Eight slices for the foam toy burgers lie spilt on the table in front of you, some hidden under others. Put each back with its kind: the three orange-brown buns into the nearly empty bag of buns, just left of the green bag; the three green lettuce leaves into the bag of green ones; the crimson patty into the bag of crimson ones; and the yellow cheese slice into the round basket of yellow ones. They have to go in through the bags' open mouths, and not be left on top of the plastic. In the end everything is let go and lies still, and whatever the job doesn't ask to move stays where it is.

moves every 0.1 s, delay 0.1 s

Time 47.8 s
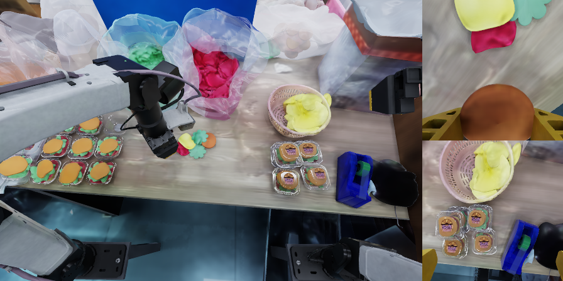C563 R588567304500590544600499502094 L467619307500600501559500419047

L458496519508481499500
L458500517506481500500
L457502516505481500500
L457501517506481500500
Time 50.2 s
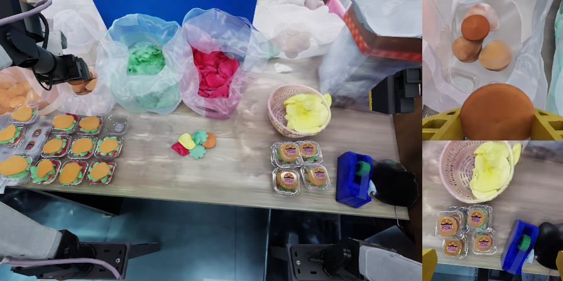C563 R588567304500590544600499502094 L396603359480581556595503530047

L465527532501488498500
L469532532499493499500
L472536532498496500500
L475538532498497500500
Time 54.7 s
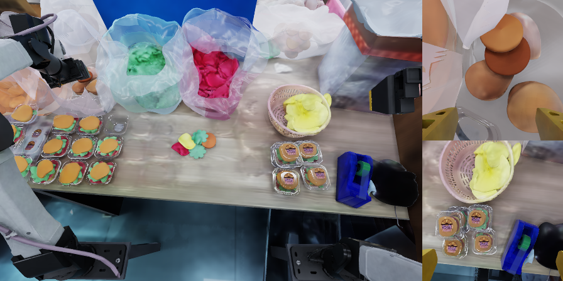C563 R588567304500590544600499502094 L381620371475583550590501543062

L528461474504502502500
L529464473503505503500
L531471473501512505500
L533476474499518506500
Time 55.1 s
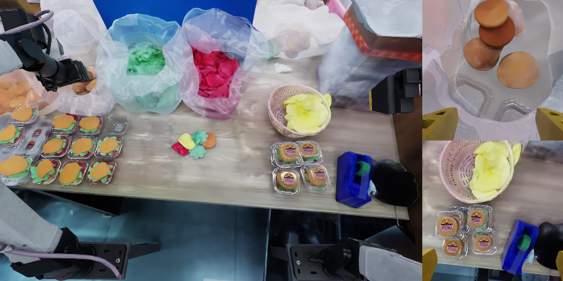C563 R588567304500590544600499502094 L390612360477583551592502539062

L536482475497523507505
L539486475497526507505
L541488475497528507505
L542488475496529507500
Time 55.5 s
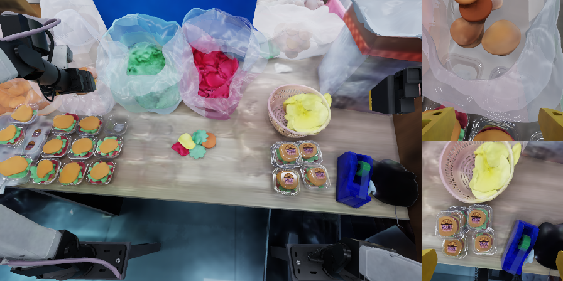C563 R588567304500590544600499502094 L398611351482585550597509521067

L542489477496529507500
L543489479497529506500
L544491480497529506505
L545492481497529506505
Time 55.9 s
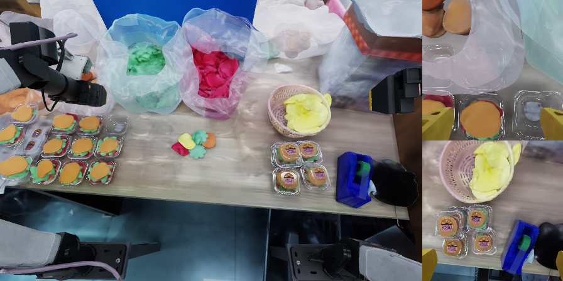C563 R588567304500590544600499502094 L409612342491588547599514493070

L546493483497529506500
L545494485497528506500
L544495487497528506500
L544495488497528506500
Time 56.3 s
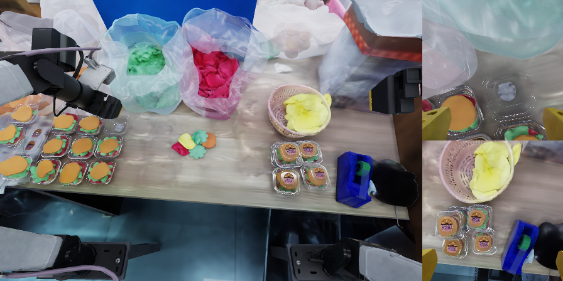C563 R588567304500590544600499502094 L422613336498591541592518464074

L545495490497528505500
L546496492497527505500
L547496496497527505500
L548497499497527505500
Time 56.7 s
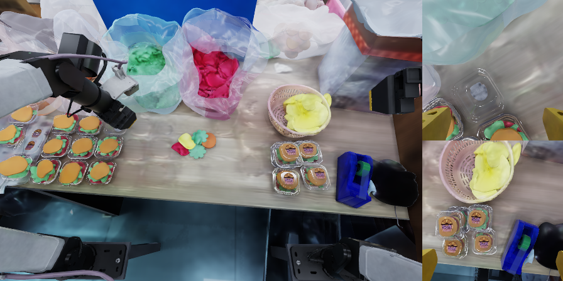C563 R588567304500590544600499502094 L435615331503594533577519439074

L549498502497527504500
L549498502497527504500
L549498502497527504500
L550498501497527504500
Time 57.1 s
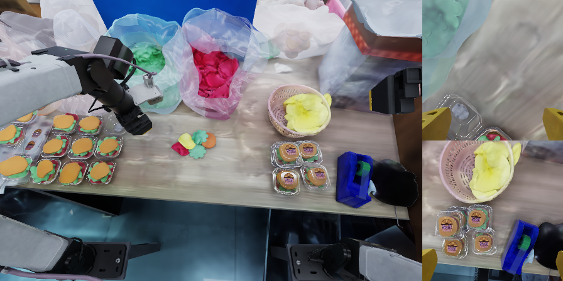C563 R588567304500590544600499502094 L449618329506597524557517419074

L550498501497527503505
L550499501497527503505
L550499501497527503500
L551500500496527503500
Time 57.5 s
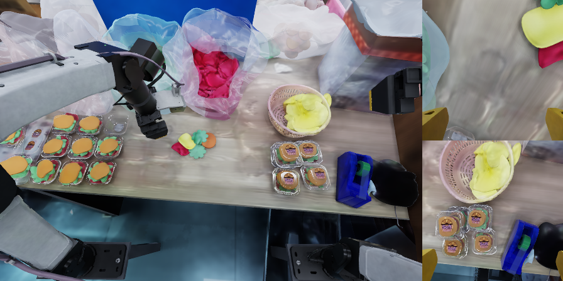C563 R588567304500590544600499502094 L462620327505599515532512406078

L551501499496527503500
L550503499496527502500
L537500500499519501500
L532502500499518500500
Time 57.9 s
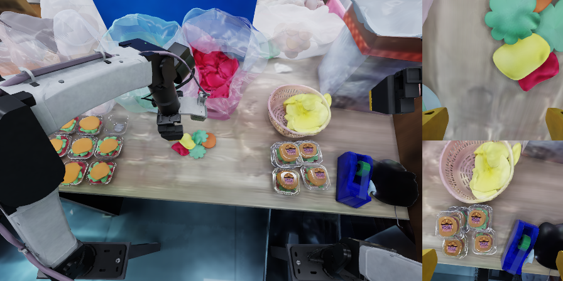C563 R588567304500590544600499502094 L476623326503600506506506400078

L529502500498516501500
L531504500498517501500
L526503499499513500500
L523502499500512499500
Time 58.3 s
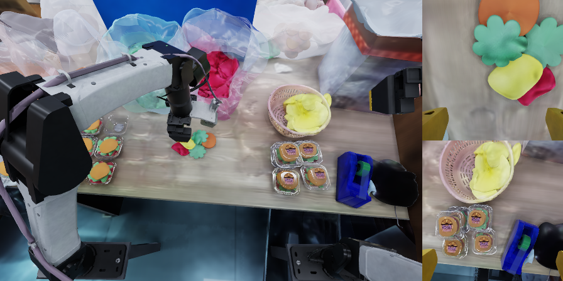C563 R588567304500590544600499502094 L483626325500600502491502400078

L520500500500510499500
L520501500500510499500
L519502499499509499500
L519501499499508499500
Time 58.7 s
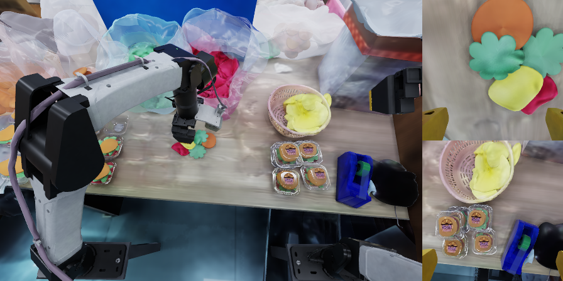C563 R588567304500590544600499502094 L486628325499600500483500401078

L519500499500508499500
L519500498500508499500
L517499498500507499500
L514498499500505498500
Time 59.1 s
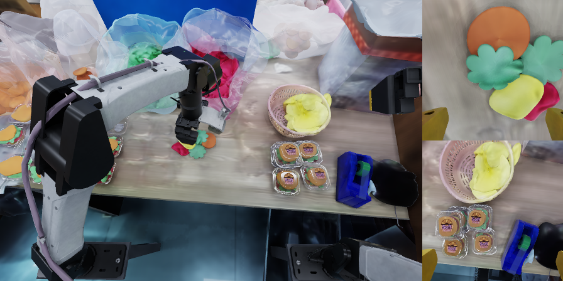C563 R588567304500590544600499502094 L488630325498600498477498403078

L512497500501504498500
L512496500501503498500
L512496500501502498500
L512496500501502498500
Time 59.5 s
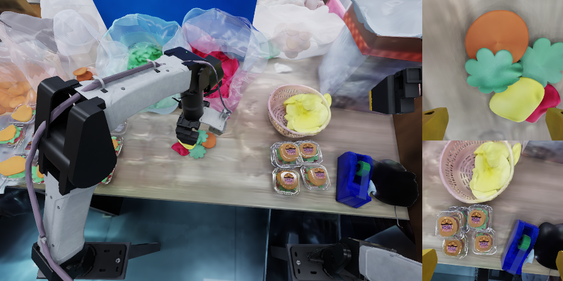C563 R588567304500590544600499502094 L489630325498600498475498403078

L509497498
L506498498
L503499499
hold
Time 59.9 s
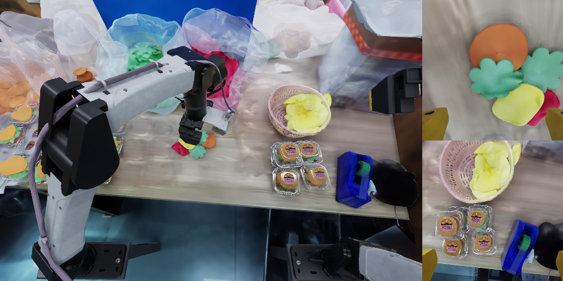C563 R588567304500590544600499502094 L491629325499600499474499403078

hold
hold
L503514499
L506527497
L503534495
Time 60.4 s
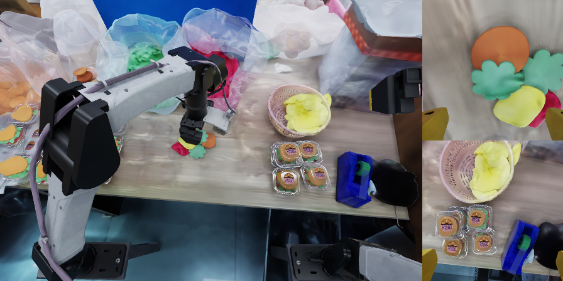C563 R588567304500590544600499502094 L492630325500600500473500404078

L497536491497500503500
L494525493497499502500
L494516495
L495509496
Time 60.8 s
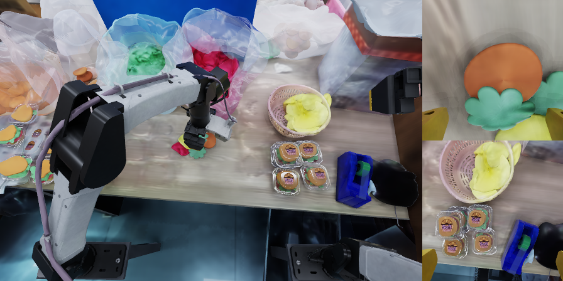C563 R588567304500590544600499502094 L494639325500600500472500404078

L496507496
L495507496
L495507496
L495507496499499502495
L495507496499499502495
L496504497499499501491
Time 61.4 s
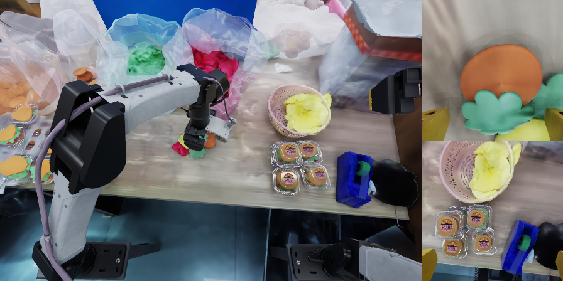C563 R588567304500590544600499502094 L493640324500600499472498404074

L497502499500499501491
L499500500500499500491
L499499501500499500491
L499499501500500500491
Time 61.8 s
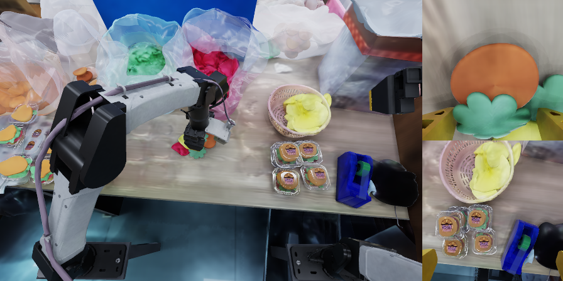C563 R588567304500590544600499502094 L493641323499600498473498404062

L499499501500500500491
L499499501500500500491
L500499501500500500491
L499499501500500500491
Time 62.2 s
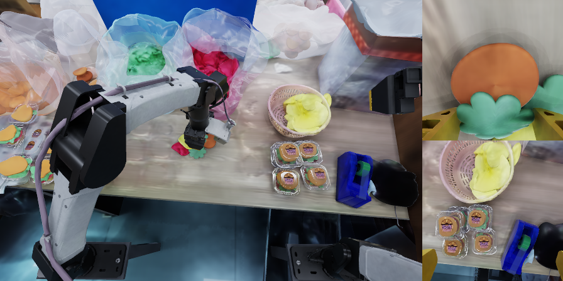C563 R588567304500590544600499502094 L493641323499600498473498404055

L500499501501500500506
hold
L500485501
L500471501
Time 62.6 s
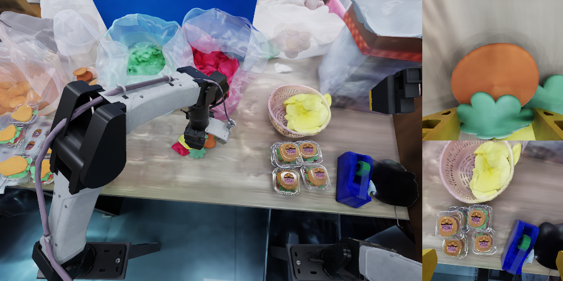C563 R588567304500590544600499502094 L492641323499600498473497404055

L502447504
L506428509504500497500
L507441511506500496500
L507463511507500495500
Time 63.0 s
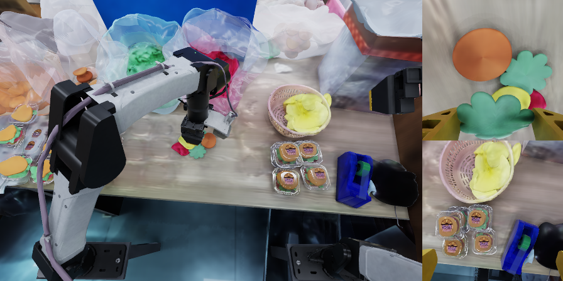C563 R588567304500590544600499502094 L492625323497600496473495404055

L503483504504500498500
L502485503503500498500
L502485504503500498500
L502485504503500498500
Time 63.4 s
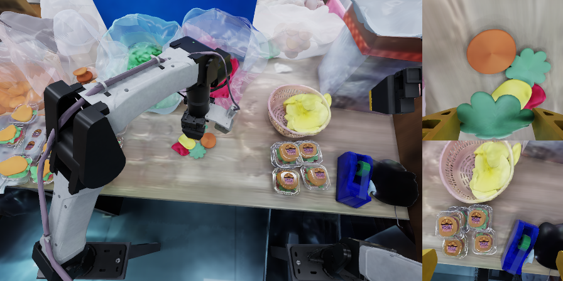C563 R588567304500590544600499502094 L493624323498600496473495404055

L502487504503500498500
L503489504503500498500
L502490503503500498500
L501492502
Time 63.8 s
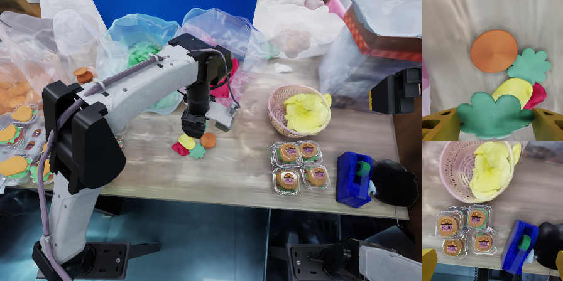C563 R588567304500590544600499502094 L493623324498600497473497404055

L500493501
L500493500
L500495500
L499498500
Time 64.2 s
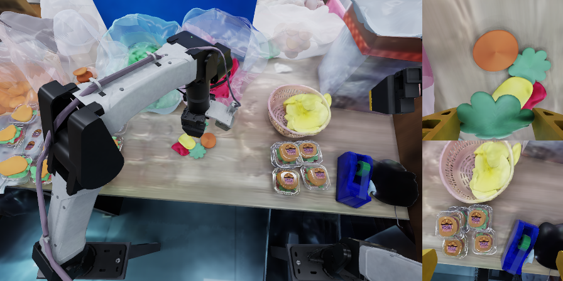C563 R588567304500590544600499502094 L493621324499600498473498404055

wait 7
L500502499
hold
hold
L492495505501493498500
L484489511503485495500
L478483516505479493500
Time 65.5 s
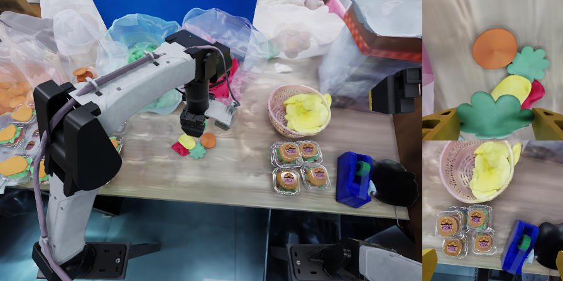C563 R588567304500590544600499502094 L492620324500600499475499403055

L475479519506475491500
L476480517505475491500
L478483515504475491500
L479485515504475490500
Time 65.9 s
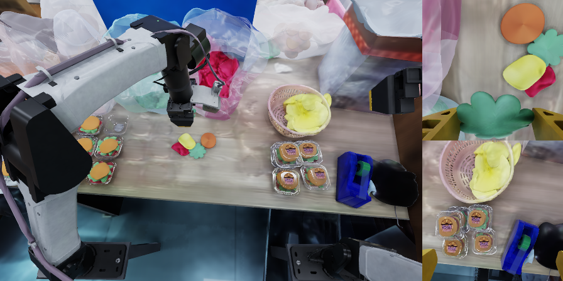C563 R588567304500590544600499502094 L483613330506599508499508400055

L479484515504474490500
L479483515504474490500
L479483516504474489500
L479484516504474489500
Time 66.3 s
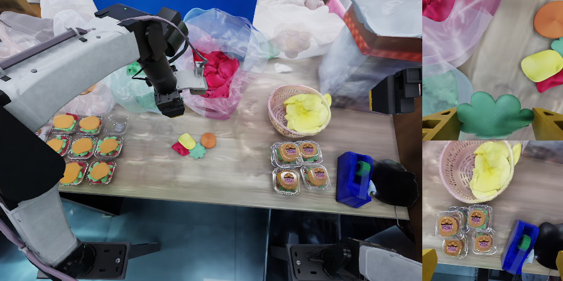C563 R588567304500590544600499502094 L475608336511598518526514405055

L478484516503475489500
L479485518504475490500
L480487519504475490500
L481489521504475489500
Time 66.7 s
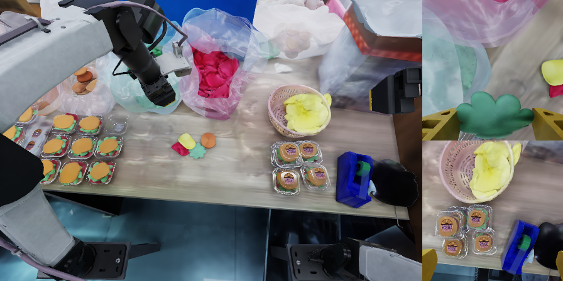C563 R588567304500590544600499502094 L467602342515595527551516416055

L481490522504474489500
L481491523504474490500
L481491524504474490500
L482492528505474490500
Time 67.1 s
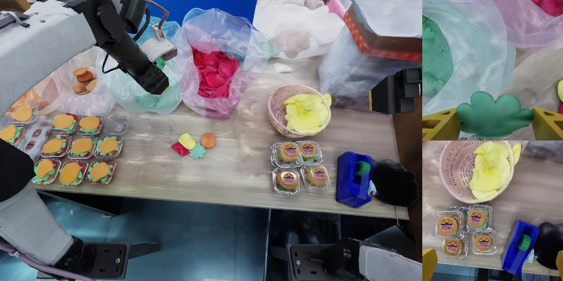C563 R588567304500590544600499502094 L461599349515592536573515433055

L481491532506473490500
L482492535507473490500
L483495538507473491500
L483502538505473491500
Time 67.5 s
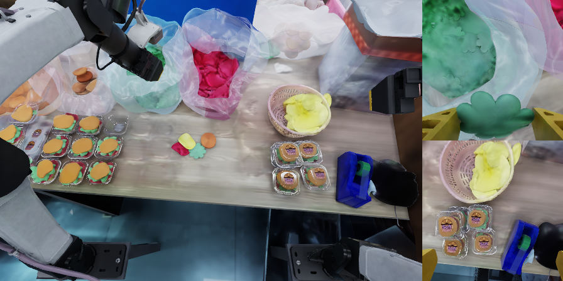C563 R588567304500590544600499502094 L456595356514587547588510455055

L483509538504473491500
L483514538504473492500
L483516537504473492500
L484523537502480494500
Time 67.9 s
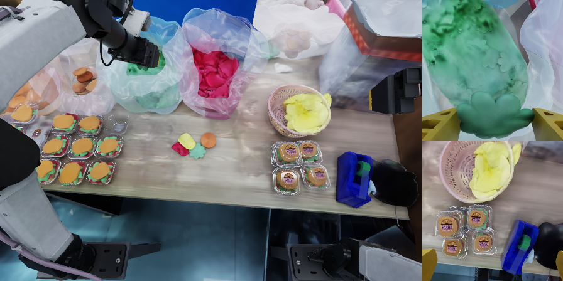C563 R588567304500590544600499502094 L451595366509583555598504479055

L484530538501487497500
L485539537500493499500
L488544533499496500500
L490546530
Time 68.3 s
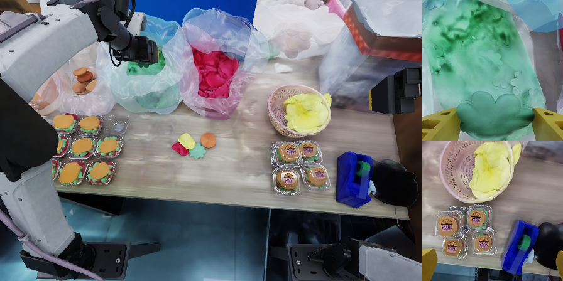C563 R588567304500590544600499502094 L447603376505582557600500492055

L493542528
L494532522
L495528519
L496524519
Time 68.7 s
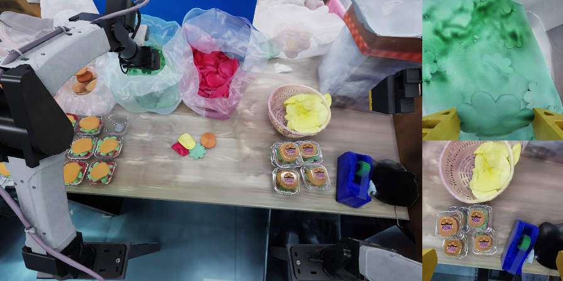C563 R588567304500590544600499502094 L445614382503583556600500494055

L496524519
L496525517
L496523515
L497518512
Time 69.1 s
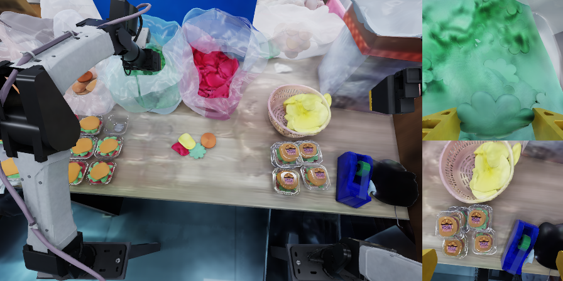C563 R588567304500590544600499502094 L444618386503582557600500495055

L498516512
L497516512
L497518513
L497521512
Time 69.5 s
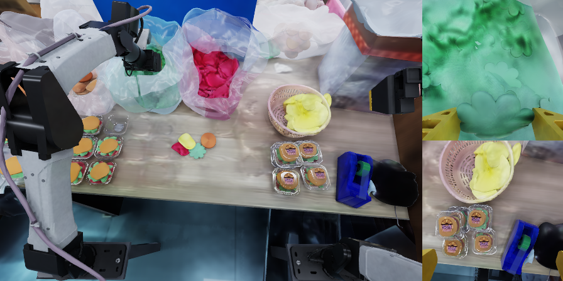C563 R588567304500590544600499502094 L444620387503582557600500495055

L497520512
L497517510
L498514509
L498512509501502500515
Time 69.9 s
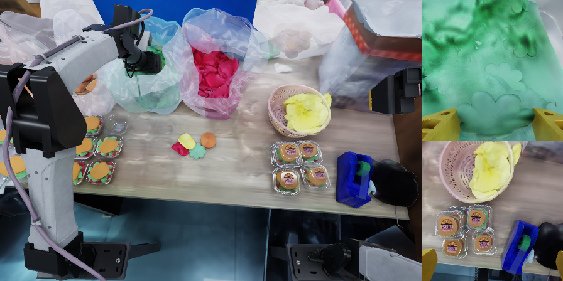C563 R588567304500590544600499502094 L444622388502582557600501495055

L498512508501502500515
L498513507500501500509
L498515504
L499514504
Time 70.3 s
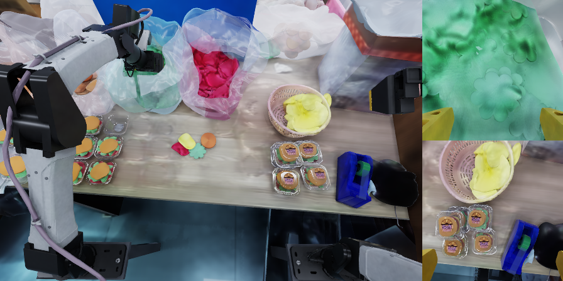C563 R588567304500590544600499502094 L444622389503581558600500495069

L499508503
L500501503
L500495503
L501496502
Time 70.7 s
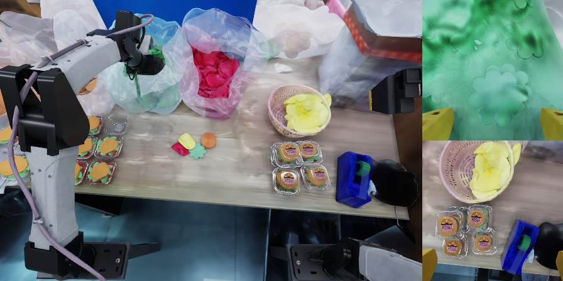C563 R588567304500590544600499502094 L443626390503582557600501494069

L500498501
hold
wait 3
L503479487
L507458475
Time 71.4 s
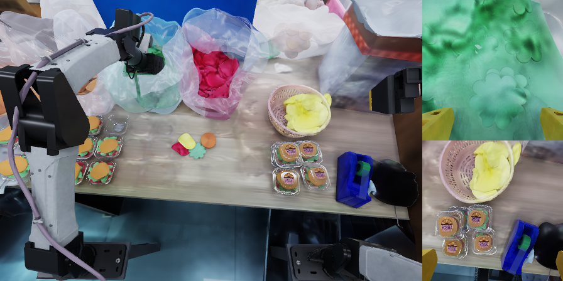C563 R588567304500590544600499502094 L443625390503582557600500494069

L509438463
L511419462503500500500
L513435473504500499500
L518449466502501500500
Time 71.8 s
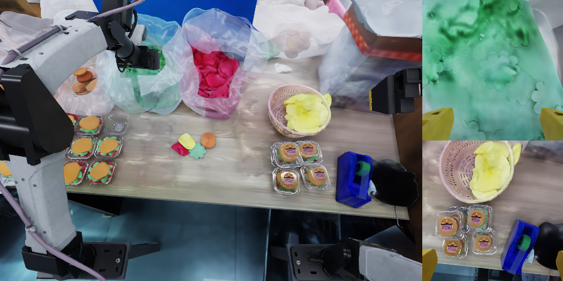C563 R588567304500590544600499502094 L444610381503583556600500493069

L520461455498501501500
L523471448494503502500
L524473451494504502500
L523485453493505503505
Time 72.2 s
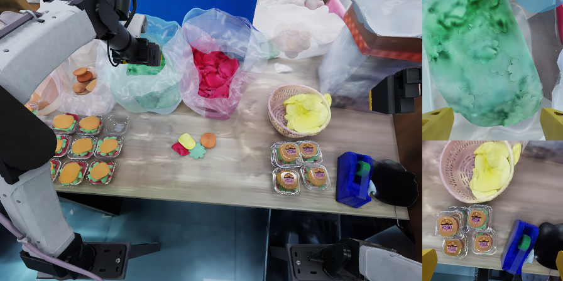C563 R588567304500590544600499502094 L450599369505585552599500490069

L521496453492504503505
L523503454491505504500
L524503455491505504500
L525505458492505503500
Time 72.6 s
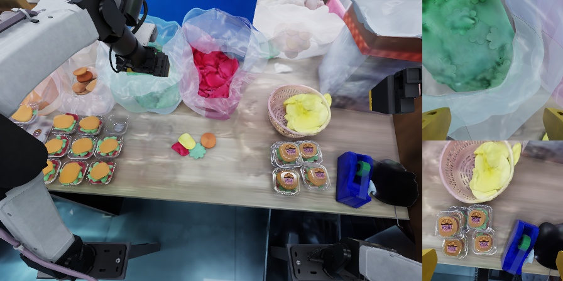C563 R588567304500590544600499502094 L457599356506590542598502482074

L526507459492505503500
L527511462491505504500
L528514464491505504500
L529518469491504503500
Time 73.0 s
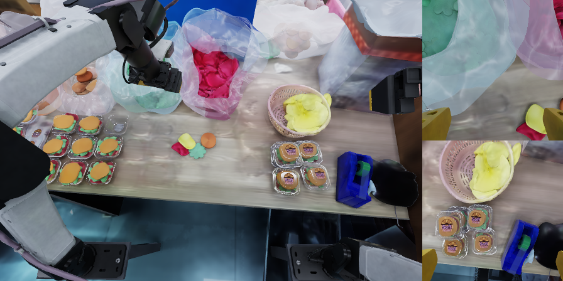C563 R588567304500590544600499502094 L467603346506594533597502474074

L528525470490504504500
L528532472488504505500
L530537472487504505500
L531535473488505504505
